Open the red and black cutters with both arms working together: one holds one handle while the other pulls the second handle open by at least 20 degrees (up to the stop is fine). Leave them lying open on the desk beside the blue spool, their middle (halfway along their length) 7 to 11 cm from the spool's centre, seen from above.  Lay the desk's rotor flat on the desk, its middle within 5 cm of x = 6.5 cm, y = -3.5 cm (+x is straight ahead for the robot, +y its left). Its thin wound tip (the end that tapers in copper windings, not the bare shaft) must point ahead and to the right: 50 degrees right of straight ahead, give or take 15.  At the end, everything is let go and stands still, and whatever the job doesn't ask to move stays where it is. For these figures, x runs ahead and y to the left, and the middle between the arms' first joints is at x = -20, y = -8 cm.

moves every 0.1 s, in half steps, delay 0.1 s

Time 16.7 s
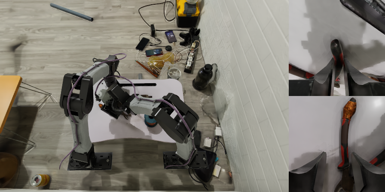C563 R450709331432571516530507595044 L456718356501600500582499557014

R559414528513522502509 L501472491498498499490
R568428529511526498506 L502462489
R575434529511530495508 L509460462500492500490
R580438528510532492508 L515458442503488499490
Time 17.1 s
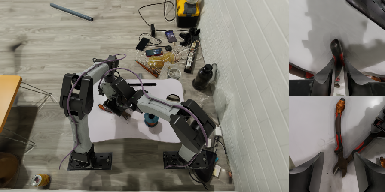C563 R458696331432570521536507593054 L456718355501600498582500557014

R580444528510532492500 L518460430504484498490
R583442527510534492508 L525470435505482496490
R581436533512536493508 L526482440507480497490
R580430539513536495505 L529492442507480497490
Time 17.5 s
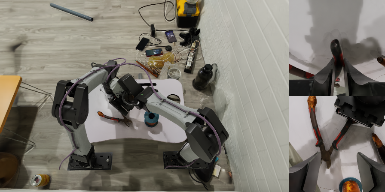C563 R468690330438575525546508588063 L457713343500600497579501561014

R577428535513534495508 L541492453509478497490
R577424535513534495508 L552488463511476495490
R575422536513534495500 L558488471512476496490
R577420535514534493508 L566490477511476495490
